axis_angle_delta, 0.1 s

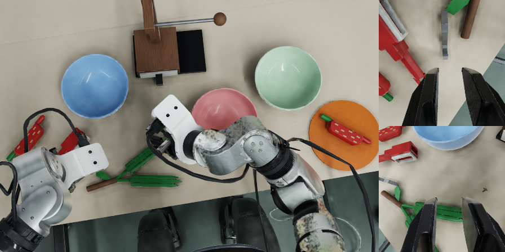R 273 73 85, 36 61 -70, 62 -72 -31, 24. L 209 248 65, -4 6 -100, -94 -35 2, 22. Camera 146 27 816, 19 -2 -98, -12 -99 0

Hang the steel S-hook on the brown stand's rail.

right position: 0.0 0.0 0.0; gripper: 2.4
left position: 0.3 0.5 0.1; rotation: 0.74 -0.43 0.52 1.2; gripper: 2.3
